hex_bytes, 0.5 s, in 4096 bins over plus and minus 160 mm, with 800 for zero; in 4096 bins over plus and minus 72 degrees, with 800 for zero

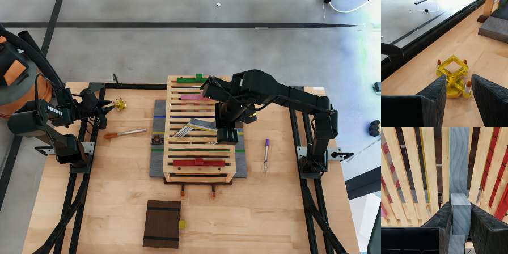R 87 772 359, -29 96 0, -1 0 -100, 14. L -346 988 549, 75 43 50, 55 0 -83, 24. Camera 1047, 0 91 41, 100 0 0

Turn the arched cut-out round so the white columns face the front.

79D80194D7FE85A7FEDDB800800800800800800B1F
